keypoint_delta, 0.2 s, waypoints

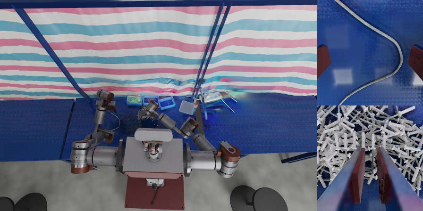R -90 1388 667, -3 92 39, 100 6 -5, 11. L -422 1314 654, -1 100 -2, 100 0 -5, 84. Camera 1421, 1 88 48, 100 -1 0

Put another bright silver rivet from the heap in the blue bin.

R499502501505501498496500498 L500500500
